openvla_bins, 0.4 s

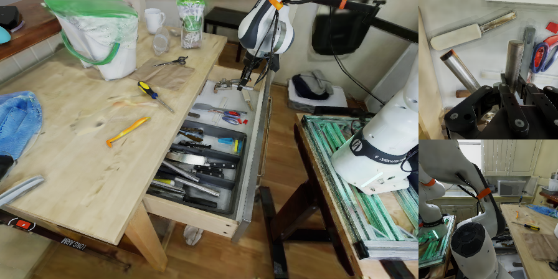R 141 -242 924, -26 62 74, -21 72 -67, 19. Camera 448, 6 -65 -75

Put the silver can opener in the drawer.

128 128 128 129 128 127 1
